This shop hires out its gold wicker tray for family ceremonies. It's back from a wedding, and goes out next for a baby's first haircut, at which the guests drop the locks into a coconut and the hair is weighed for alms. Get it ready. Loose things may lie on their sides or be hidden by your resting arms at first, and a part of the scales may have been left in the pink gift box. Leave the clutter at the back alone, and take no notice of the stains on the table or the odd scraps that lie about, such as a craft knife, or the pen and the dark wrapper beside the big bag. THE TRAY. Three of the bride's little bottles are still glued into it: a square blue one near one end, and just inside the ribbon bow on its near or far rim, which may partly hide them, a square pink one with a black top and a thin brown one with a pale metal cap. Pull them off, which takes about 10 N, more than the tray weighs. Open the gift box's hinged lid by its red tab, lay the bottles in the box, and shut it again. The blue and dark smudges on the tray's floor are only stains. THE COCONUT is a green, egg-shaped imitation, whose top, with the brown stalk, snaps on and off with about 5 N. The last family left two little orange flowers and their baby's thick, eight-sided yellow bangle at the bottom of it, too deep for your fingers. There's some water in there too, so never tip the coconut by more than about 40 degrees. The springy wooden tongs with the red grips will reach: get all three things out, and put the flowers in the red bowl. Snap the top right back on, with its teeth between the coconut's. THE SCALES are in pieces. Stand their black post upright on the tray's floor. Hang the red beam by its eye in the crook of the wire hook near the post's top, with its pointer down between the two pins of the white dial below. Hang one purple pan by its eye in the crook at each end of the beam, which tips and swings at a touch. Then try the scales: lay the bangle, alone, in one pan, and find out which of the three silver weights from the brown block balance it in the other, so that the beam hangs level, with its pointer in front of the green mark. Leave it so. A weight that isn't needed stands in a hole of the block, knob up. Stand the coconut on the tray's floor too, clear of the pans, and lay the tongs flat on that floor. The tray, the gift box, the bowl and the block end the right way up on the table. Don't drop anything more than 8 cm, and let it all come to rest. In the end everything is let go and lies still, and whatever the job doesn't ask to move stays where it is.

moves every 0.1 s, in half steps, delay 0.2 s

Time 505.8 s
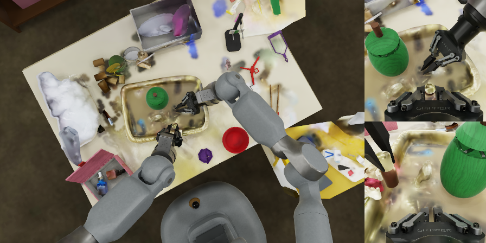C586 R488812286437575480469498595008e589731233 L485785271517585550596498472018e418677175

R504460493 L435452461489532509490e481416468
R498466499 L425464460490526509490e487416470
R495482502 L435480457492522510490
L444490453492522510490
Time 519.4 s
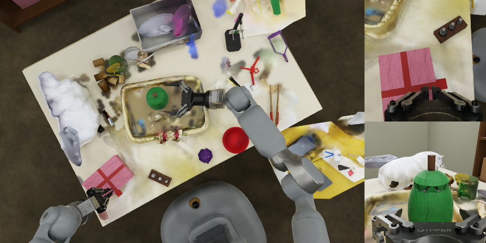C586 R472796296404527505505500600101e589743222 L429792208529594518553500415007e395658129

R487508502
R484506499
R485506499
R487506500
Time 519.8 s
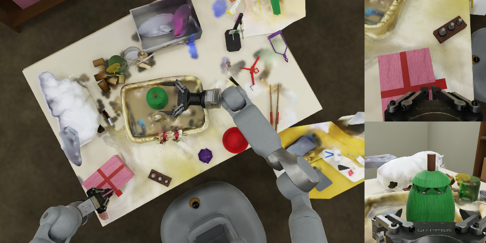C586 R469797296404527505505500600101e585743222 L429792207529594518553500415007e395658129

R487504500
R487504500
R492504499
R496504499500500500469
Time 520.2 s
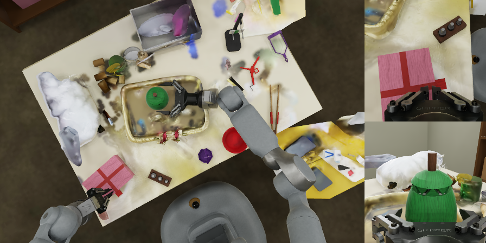C586 R466797297404527505505500600101e583742223 L429792207529594518553500415007e395658129

R500502500500500500469
R500502500501500498477
R500502500499500497480
R501502498500500500480
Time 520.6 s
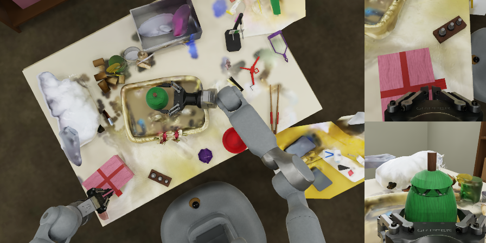C586 R466798297404527505505500600091e582742223 L429792207529594518553500415007e395658129

R501502498500500500480
hold
hold
hold
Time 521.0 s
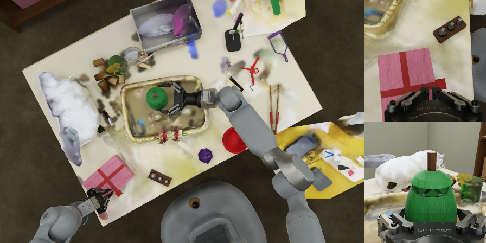C586 R466798297404527505505500600091e582742223 L429792207529594518553500415007e395658129

hold
R498490499 L505488529503496497500
R496480499 L508476556506492496500
R496472499 L507472566506492496500
R480472502 L507474566506492496526
R466478501 L508474568506492494526
R460484501 L509474566506492494519
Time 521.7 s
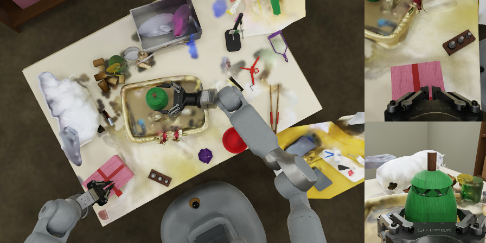C586 R465796296404529505505500600091e583742223 L431787218532592523558500419014e396658133

R460488501 L507474566506492496505e502514518
R459490503 L508472568506492496500e502516520
R458490500 L509472566506492494500
R456490500 L507472566506490494500
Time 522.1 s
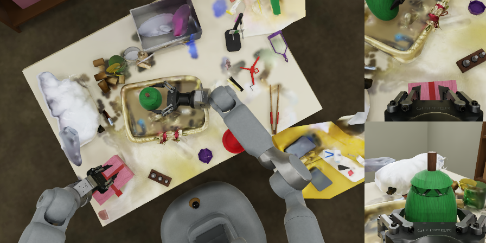C586 R458795296404528505505500600091e578742224 L434781232534590528563501422033e397660137

R457490502 L506472568506490496500
R459490503 L509474566508492496500
R470496502 L509474566508492496500
R480504502 L507474566506492494500
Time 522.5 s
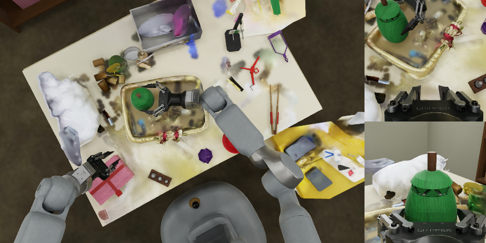C586 R450795295404528505505500600091e572741225 L436775245536587534568501426033e399661143

R486508504 L508472568506492494500
R490506503 L506472568506490496500
R492504504 L508472568506490496500
R495504502 L509472566506492494500e510518527
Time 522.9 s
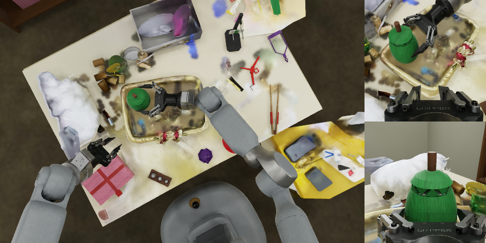C586 R447797295404528505505500600091e568740225 L438770257537584540572501431033e401662148

R497502503 L505474565506492494500e510518527
R500500500 L507474566506492496500
L508472562506492496500
L505482542505494498500
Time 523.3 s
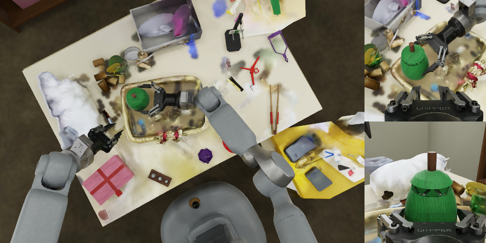C586 R447798296404527505505500600091e566740225 L440765270538581545576500435033e403664154

Re503492510 L500488532503494497500
Re503492510 L504488531
L505486534503496499500
L505488529505496498500
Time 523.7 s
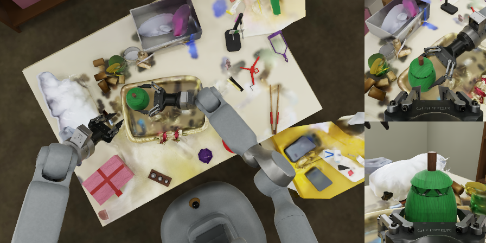C586 R447798296404527505505500600091e567739226 L441762277538579548578500438033e405665158

L503492522
L502494518
L505492516503498499500
L506494515
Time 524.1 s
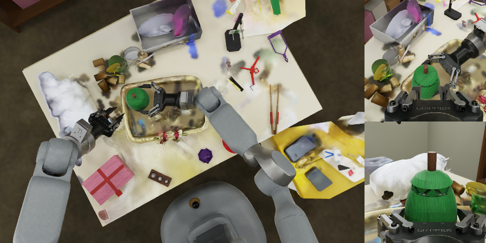C586 R447798296404527505505500600091e567739226 L441760282538578550579500439033e406666160

L504496514
L504494514501498498500
L502494511
L502498507e506490508
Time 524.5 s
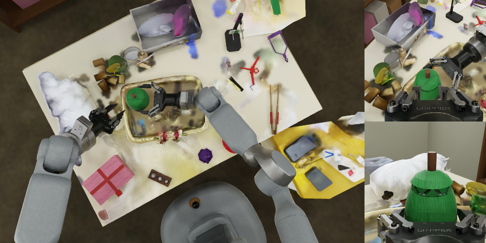C586 R447798296404527505505500600091e567739226 L442759284538577551580500440033e407666161

Re500492506 L502498505e506490506
Re500492506
hold
hold
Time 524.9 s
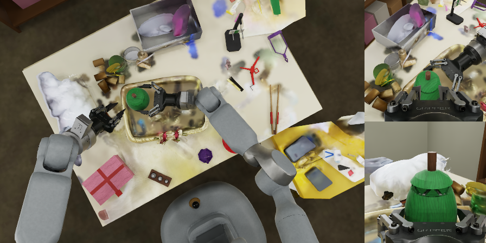C586 R447798295404527505505500600091e567739227 L442759284538577551580499441033e408665162

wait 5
L511520517
L521542531
L529552533
L519542532
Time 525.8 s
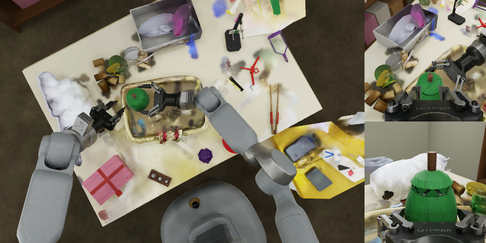C586 R447798295404527505505500600091e567738227 L444763288538577551580500440033e410667165

L511528525
L508522520
L509520518
L509518516
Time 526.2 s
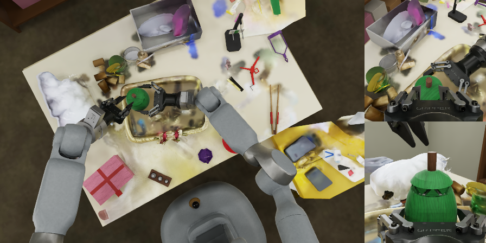C586 R447798295404527505505500600091e567738227 L447770293538577551580500440033e415673172

L507514511
L506512508
L506510508
L508510507
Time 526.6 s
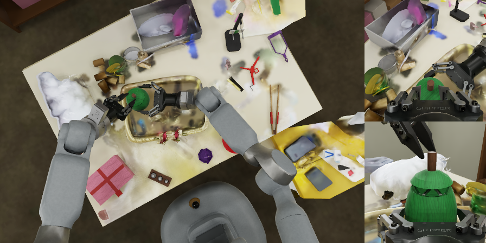C586 R447798295404527505505500600091e567738227 L449773295538577551580500441033e417676174

L508510509
L508510509
L505506504
L502502501501500498466e497510497
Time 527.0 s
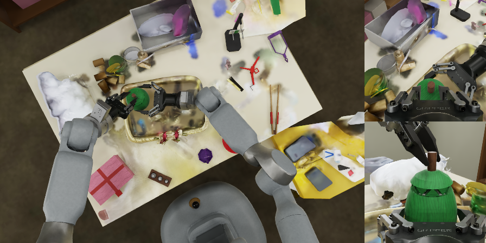C586 R447798295404527505505500600091e567738227 L450776297538577551580500441033e419677176

L502500501501500498466e496510494
L498502499500500500478
L496502499500500500487
L497502497500500500487
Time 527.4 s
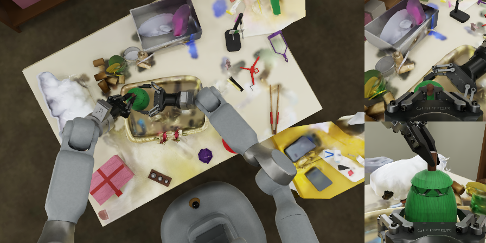C586 R447798295404528505505500600091e567738227 L451776298539576552580500440013e419679176

L496502499500500500487
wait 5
L498496499
L498490499
L498476499
L498464499
L499450502
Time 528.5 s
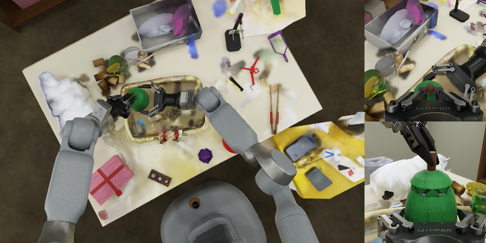C586 R446798295404527505505500600091e567738227 L451775297539577551580500440013e418678175

L502448501
L501464503
L506486502
L509498499
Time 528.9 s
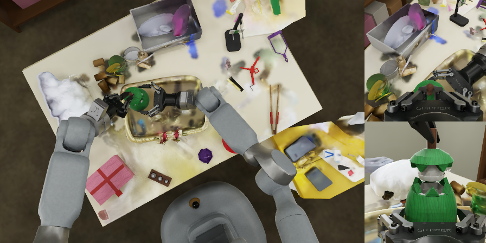C586 R447798295404527505505500600091e567738227 L449766298538577552580501441013e417674174

L507498498
L507498498
L507496498
L506496500
L504496499
L504496501
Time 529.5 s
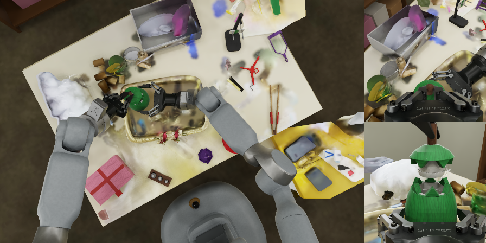C586 R447798295404527505505500600091e567738227 L450766297538577552580500440013e418673175

L504496501
L504496501
L506496500
L506496500
L504498499
L504496501
L504496501
L504496501
L504496501
L504498501
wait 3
R500500500500500500514 L483488519502502511490
R500500500500500500512 L463478540505506523490
R498500499500500500510 L466478537504506518490
L462482531505504523490
L456486531506506532490
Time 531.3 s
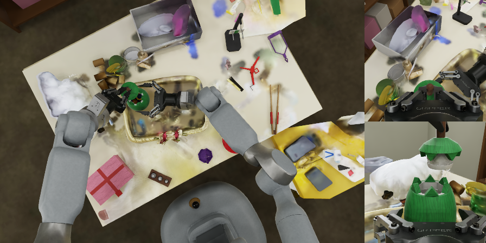C586 R447798296404528505505500600101e568738227 L447763303533579552578509438013e421671178

R526492498 L464480532505508534490
R552484497 L466486526503506535490
R571486509500506500500 L468490521501504534490
R568488517500510500500 L477490518500504532490e522492516
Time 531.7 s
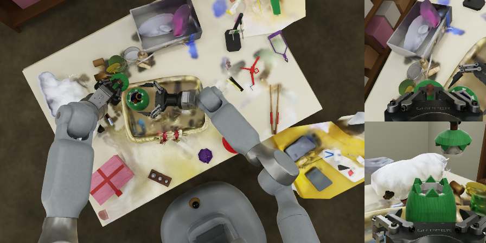C586 R452797296404528505505500600101e573739226 L439760308516583553570528435013e427667182

R543490510500508500500 L482492511499502521490e512498508
R542494519501512498500 L489492513499500516490
R550496526499518497500 L482492515499502523490
R563500532499522497500 L483488518499502523490
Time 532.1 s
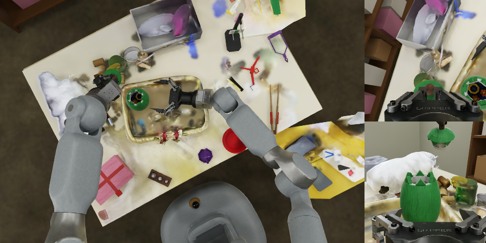C586 R463795300405529513514500599101e586741224 L435759311502585552563539433013e432665185

R537500517498514499500 L483492511499500515490
R537498510498512499500 L488496504
R552496520498518499500 L492500499
R569500526499524497500 L494500500
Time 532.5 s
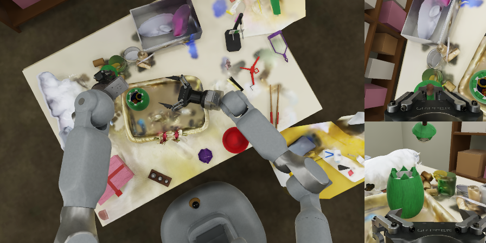C586 R473795305408531525526501596101e595742220 L434757314494585552558545432013e436664188

R540500512499514497500 L494500500
R537498504498512499460 L494500500
R554496514498518499460 L494500500
R571502516497522497460 L494500500
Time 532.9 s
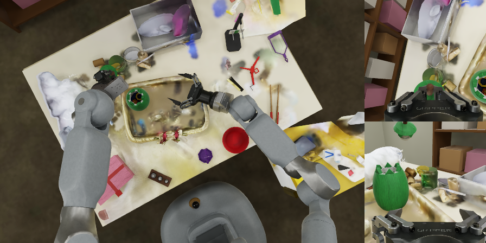C586 R484795310413532537539501592092e604743216 L434757314494585552558545432013e436664188

R542498508499512497464e524506474
R539496505498512499476e522508474
R555496512496520499487 Le492508497
R570502511495520496500 Le492510497
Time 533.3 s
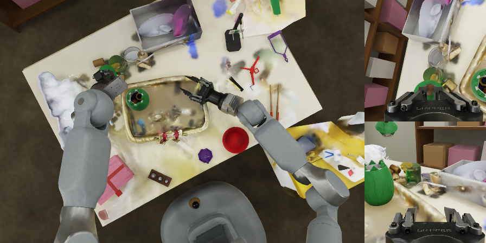C586 R496795314419535547551502586040e611743211 L433757314494585552558545432013e436665188

R540498505498512499500
R542498508499512497500
R556500511497518497500
R571500516495520496500
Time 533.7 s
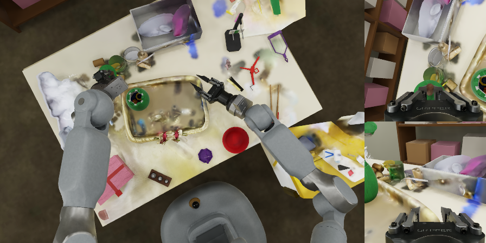C586 R507796316426538556561503579037e617743206 L433757314494585552558546432013e435666188

R540500505496512499500
R540498512499512497500e507506479
R553500518495516496500e508506477
R566500523494520498500
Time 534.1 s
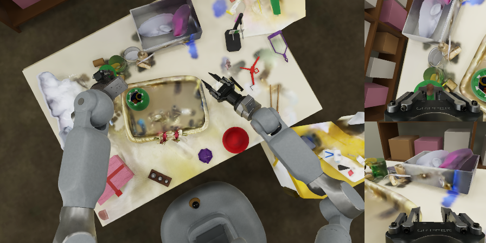C586 R519796319434541563570503571037e621742202 L433757314494585552558546432013e435666188

R540498514498512499500
R538502519497512497500
R548502533495516496500
R558500541495518496500
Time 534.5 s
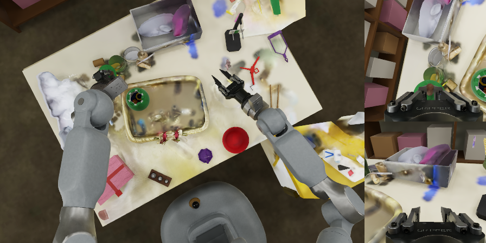C586 R530797323443545569578503562037e622742200 L433757314494585552558546432013e435666188

R537500527497512497500
R528500535497510497500
R532504549495512496500
R541502560495514496500
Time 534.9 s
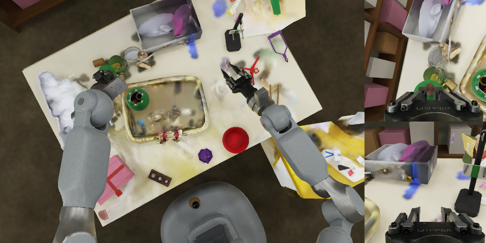C586 R538797330451548572583503555037e622742201 L433757314494585552558546432013e435666188

R525502538497510497500
R517502542497508497500
R515506556495508496500
R520504566495510496500
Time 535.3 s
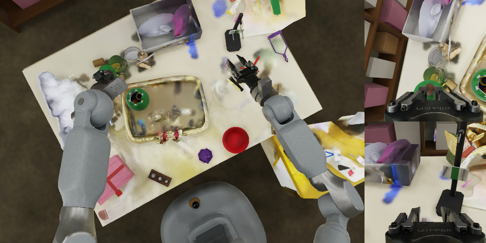C586 R544797339458552575588502548037e618742206 L433757314494585552558546432013e435666188

R511506542497506497500
R505508534497504497500
R502510532
R501504534498502499500
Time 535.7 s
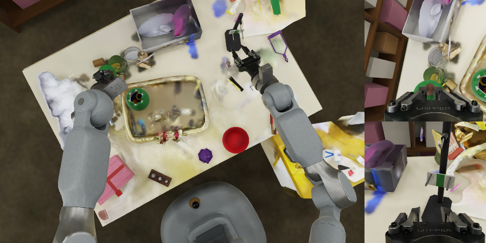C586 R548798350464555575590501543037e612741213 L433757314494585552558546432013e435666188

R502504526
R499504521498502499500
R499504516
R498504512
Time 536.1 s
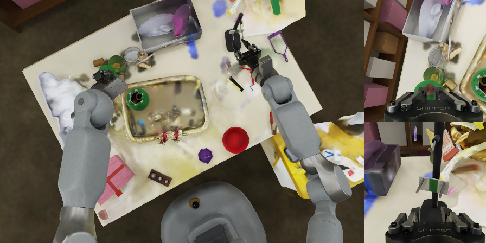C586 R549798357466556575591501541037e608739218 L433757314494585552558546432013e435666188

R499504510499502497500
R497504509
R494502511
R499504510
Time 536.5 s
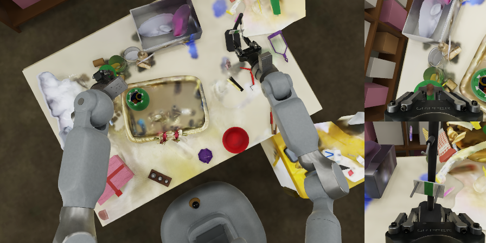C586 R549799359467557575592500540037e606738220 L433757314494585552558546432013e435666188

R498502506
R496502499
R494502498
R494502498
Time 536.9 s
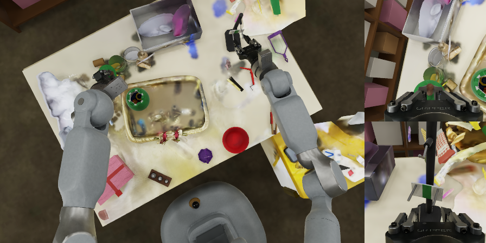C586 R550799361467557575592500540037e604738221 L433757314494585552558546432013e435666188

R494502498
R494502498
R494502498
R496502499
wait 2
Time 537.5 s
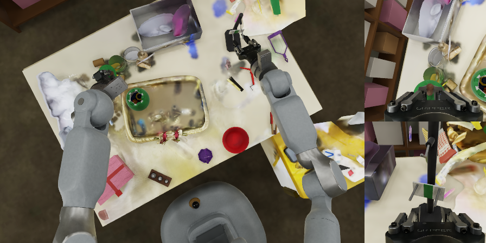C586 R549799361467557575592500540037e603738222 L433757314494585552558546432013e435666188

hold
R494510511498502499500
R494520519
R491520520
R499518515
R498512512
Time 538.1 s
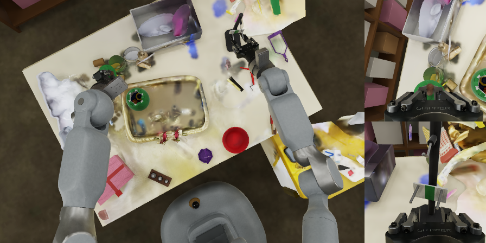C586 R548802363468557575592500540037e600737224 L433757314494585552558546432013e435666188

R496510511
R497508509
R497508509
R499508510
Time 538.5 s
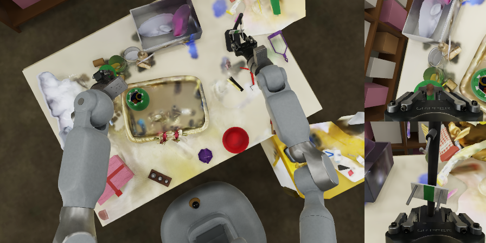C586 R547804366468558575592500539037e597736226 L433757314494585552558546432013e435666188

R497508509
R499508508
R499506504500502500463
R502502501501502498463
